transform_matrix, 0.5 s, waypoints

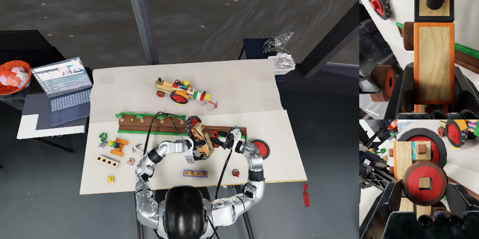R 328 -158 180, 53 79 -31, 70 -61 -37, 51. L 308 -99 133, 25 -70 -66, 22 71 -67, 31. Camera 77 4 1031, 37 1 -93, -3 -100 -2
right matrix: 0.481 0.699 0.529 0.328 0.020 -0.611 0.791 -0.158 0.877 -0.370 -0.308 0.180; gripper: 0.051
left matrix: -0.941 0.224 0.255 0.308 -0.021 0.710 -0.703 -0.099 -0.338 -0.667 -0.664 0.133; gripper: 0.031

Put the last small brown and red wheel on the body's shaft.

right matrix: 0.465 0.717 0.519 0.332 0.016 -0.593 0.805 -0.145 0.885 -0.366 -0.287 0.174; gripper: 0.037
left matrix: -0.943 0.219 0.249 0.306 -0.027 0.696 -0.717 -0.101 -0.331 -0.684 -0.651 0.133; gripper: 0.018
